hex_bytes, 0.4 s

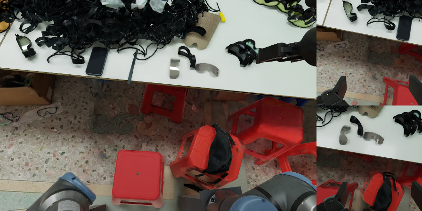R 315 365 303, -5 89 45, 100 1 10, 88. L -430 350 264, -2 90 44, 99 -4 13, 88. Camera 776, 6 91 42, 100 -6 0

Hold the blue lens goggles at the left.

800800800800800800004B9F54BAA37FE6B26A9000
